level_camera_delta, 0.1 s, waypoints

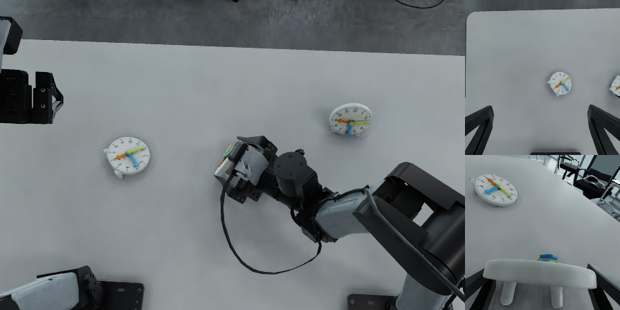R -5 742 272, -74 37 56, 51 -23 83, 92. L -311 477 273, 1 89 46, 100 1 -5, 98. Camera 798, 0 93 36, 100 0 0

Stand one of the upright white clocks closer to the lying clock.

R498514496496501499459 L500500500500500500501
